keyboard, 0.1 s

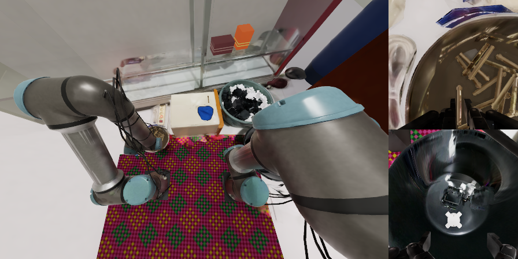R 582 653 151, 0 100 -1, 10 1 100, 87. L -398 918 268, 0 100 2, 100 0 2, 17. Camera 747, -1 93 38, 100 1 0

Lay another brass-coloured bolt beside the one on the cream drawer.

L> f1
